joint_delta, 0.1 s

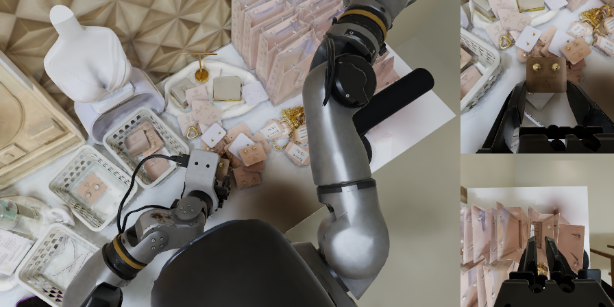R joints -107 -45 -117 47 -73 55 -47, 270 -444 194, -1 -47 -88, -100 1 1, 12. L joints -51 28 -60 -23 -94 45 56, 238 -72 67, 46 -53 -71, -70 -71 7, 49. Camera 49 6 743, 29 -18 -94, -54 -84 0

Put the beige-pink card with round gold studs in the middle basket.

R500500500500500500500499 L475609535444533524357497
